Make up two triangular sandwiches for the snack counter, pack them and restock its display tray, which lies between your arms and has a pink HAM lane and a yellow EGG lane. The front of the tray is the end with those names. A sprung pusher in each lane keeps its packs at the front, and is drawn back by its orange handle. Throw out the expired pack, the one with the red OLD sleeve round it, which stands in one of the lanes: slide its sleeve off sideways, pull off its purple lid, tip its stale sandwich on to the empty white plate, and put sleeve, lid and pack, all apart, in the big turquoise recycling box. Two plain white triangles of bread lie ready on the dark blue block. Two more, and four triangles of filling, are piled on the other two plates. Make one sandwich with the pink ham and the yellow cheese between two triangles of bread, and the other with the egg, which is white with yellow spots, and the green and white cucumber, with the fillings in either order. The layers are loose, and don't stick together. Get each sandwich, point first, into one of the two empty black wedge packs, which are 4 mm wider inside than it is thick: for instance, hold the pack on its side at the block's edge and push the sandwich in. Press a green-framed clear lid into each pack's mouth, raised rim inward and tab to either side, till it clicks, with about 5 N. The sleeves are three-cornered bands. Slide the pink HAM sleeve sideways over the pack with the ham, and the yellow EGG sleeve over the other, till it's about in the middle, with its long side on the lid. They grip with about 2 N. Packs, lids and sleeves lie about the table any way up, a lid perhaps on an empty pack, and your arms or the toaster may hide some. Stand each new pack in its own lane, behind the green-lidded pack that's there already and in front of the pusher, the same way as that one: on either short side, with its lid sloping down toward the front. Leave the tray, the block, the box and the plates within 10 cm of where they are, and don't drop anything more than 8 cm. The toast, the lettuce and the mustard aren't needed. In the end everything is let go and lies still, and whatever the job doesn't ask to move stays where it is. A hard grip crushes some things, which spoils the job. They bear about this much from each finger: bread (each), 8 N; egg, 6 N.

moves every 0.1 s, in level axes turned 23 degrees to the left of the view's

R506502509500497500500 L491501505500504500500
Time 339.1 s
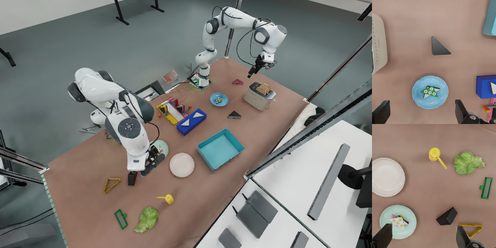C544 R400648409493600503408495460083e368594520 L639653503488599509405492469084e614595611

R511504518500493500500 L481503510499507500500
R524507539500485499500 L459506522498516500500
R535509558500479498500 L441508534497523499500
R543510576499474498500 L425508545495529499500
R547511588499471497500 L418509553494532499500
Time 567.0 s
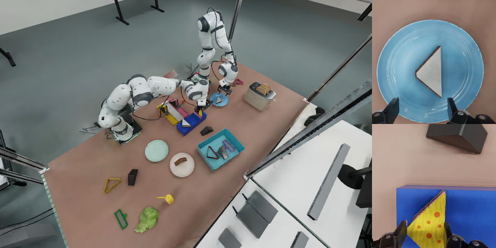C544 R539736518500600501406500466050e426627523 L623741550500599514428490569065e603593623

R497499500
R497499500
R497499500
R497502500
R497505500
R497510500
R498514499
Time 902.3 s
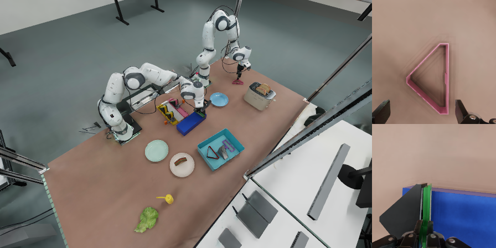C544 R537732516513599504409514461007e423620549 L703745596500600501450500413084e628595625

R508503499
R505502500
R503501500
hold
R499498501
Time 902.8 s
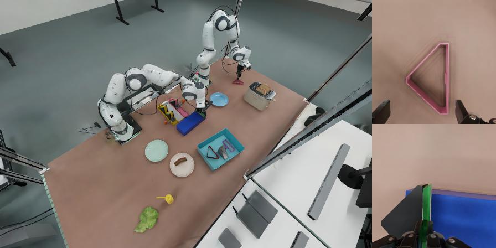C544 R539733516513599506409514461007e425622548 L703745596500600501450500413084e628595625

R498498501
R498498501
R498498501
R498498501
R498498501
R498498501
R498498501
R498499501
R498499501
R498500501
R498501501500499500493
R498502500
R498503500
R499504501500499502493
R499504501
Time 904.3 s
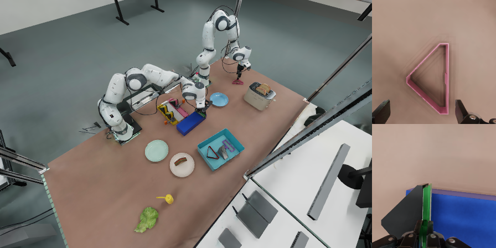C544 R539733516513599506409514460007e425622548 L703745596500600501450500413084e628595625

R500504501499499503493
R502503500498499504493
R504503499497500505493
R505504498496500505493
R506506495495500505493
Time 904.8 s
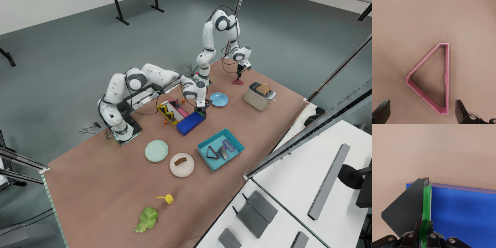C544 R538732519510599508409512459007e425622548 L703745596500600501450500413084e628595625

R507507492494501506493
R507508491493501506493
R507508490492501506493
R507508489492501505493
R507508489492502505493
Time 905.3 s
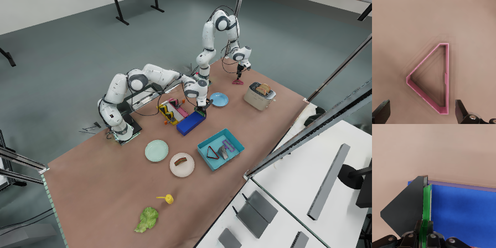C544 R539732520506600508409508459007e427625549 L703745596500600501450500413084e628595625

R506507488492502505493
R506506488492502505493
R506506488492501505493
R506506488492501505493
R505507488492501504493
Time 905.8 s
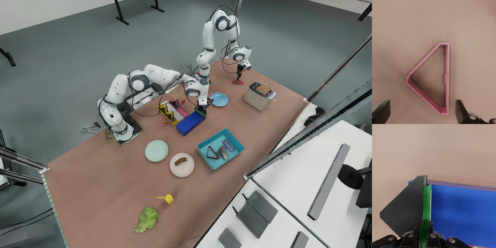C544 R540732520502600506409505458007e429627549 L703745596500600501450500413084e628595625

R505507488493502503493
R504507487493502503493
R503507487493502503493
R503506489494501502493
R503505493496501501493
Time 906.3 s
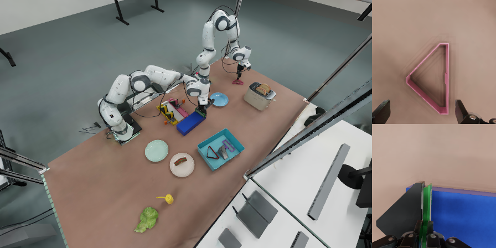C544 R541733518500600502409501459007e430629549 L703745596500600501450500413084e628595625

R502503496
R499502498
R498502499
R498502499
R498502499
R498502499
R498502499
R498502500
R498502500
R498502500
R498502500
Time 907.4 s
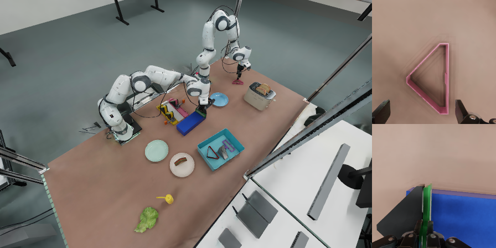C544 R542733517500600500408500460007e431631549 L703745596500600501450500413084e628595625

R498502500 L492494495499501502484
R498502500 L484487491497502504484
R498502500 L466473481494505509484
R498502500 L452460473491507512500
R498502500 L439451466488510515500
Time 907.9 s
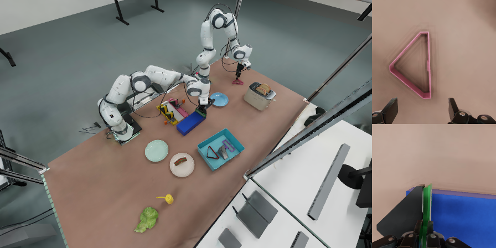C544 R542733517500600500408500460007e431631549 L696741593491600497449493414068e624594631

R498502500 L431445463486511516500
R498502500 L426448461485512517500
R498502500 L422452459484513517500
R498502500 L420461457484513518500
R498502500 L419469457485513519500
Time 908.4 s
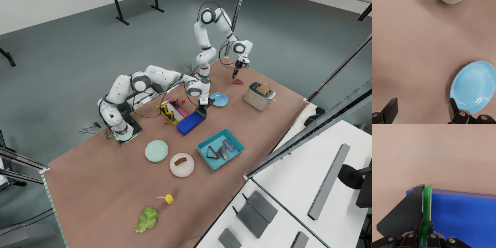C544 R542733517500600500408500460007e431631549 L665721576462590481443460428068e614597656

R498502500 L418480457485513520500
R498502500 L418489457486512520500e522507513
R498502500 L419497458486512520500e532504501
R498502500 L418501458486512521500
R498502500 L418503458486512521500
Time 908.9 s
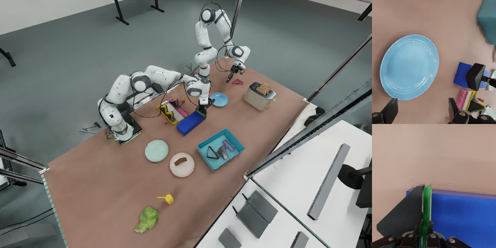C544 R542733517500600500408500460007e431631549 L631714559433569471449430451068e622599660

R498502500 L421506459487512520500
R498502500 L425515460489512519500
R498502500 L430526460490512517500
R498502500 L434540461491513515500
R498502500 L438551461492514512500
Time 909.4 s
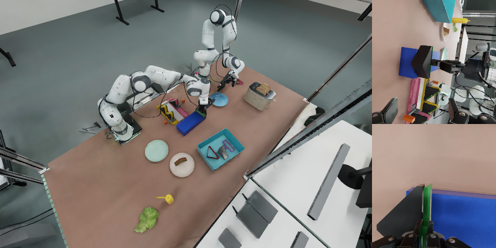C544 R542733517500600500408500460007e431631549 L596711544410532470475406475068e632599638

R498502500 L444561457491514508500e357529271
R498502500 L442570451489515506500e353558282
R498502500 L437581452489516506500e371583305
R498502500 L432592460491517508500e400601332
R498502500 L443592474495515508500e433600370
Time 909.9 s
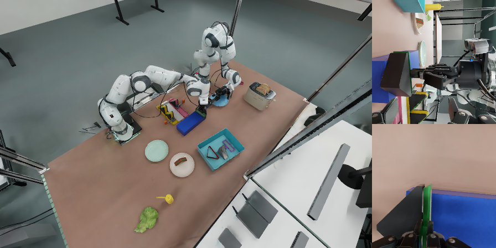C544 R542733517500600500408500460007e431631549 L572720528403512478489401497068e601606587

R498502500 L461580485499512507500
R498502500 L483556491501508505500
R498502500 L495535492501505503500
R498502500 L502522496502502501500
R498502500 L505519500503501499500
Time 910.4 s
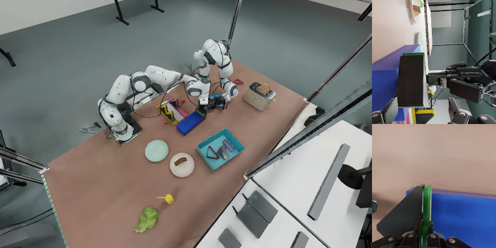C544 R542733517500600500408500460007e431631549 L562732522401503486496400502068e592625567

R498502500 L505520505504500498500
R498502500 L504521507505500498500
R498502500 L504521508505501498500
R498502500 L504521508505501498500
R498502500 L504521508505501498500
R498502500 L503518507504501498500
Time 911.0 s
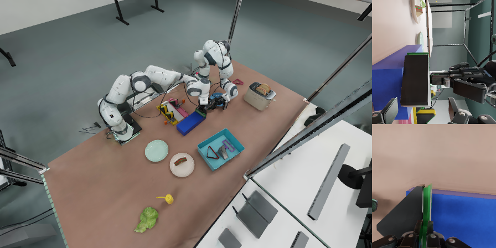C544 R542733517500600500408500460007e431631549 L563735523401504486496400500068e592626566

R498502500 L502512504503501498500
R498502500 L501506501
R498502500
R498502500 L500498499
R498502500 L499497500
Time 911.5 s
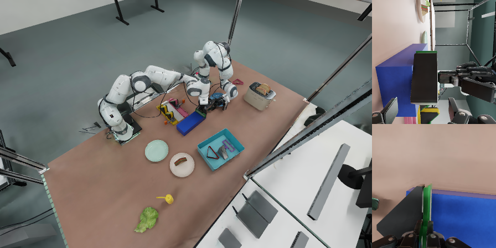C544 R542733517500600500408500460007e431631549 L563738524401505486495400499068e592628564

R498502500 L499497501
R498502500 L499497502
R498502500 L499497502
R498502500 L500497502
R498502500 L500497501
R498502500 L500497500
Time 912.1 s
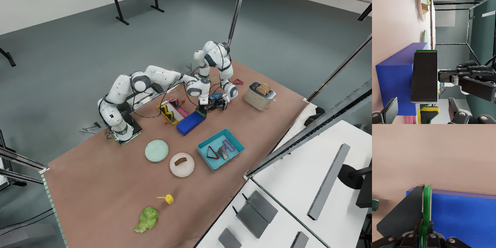C544 R542733517500600500408500460007e431631549 L563738524401506487495400498068e592628564

R498502500 L500497500
R498502500 L500497500
R498502500 L498498500
R498502500 L495498500
R498502500 L490500500
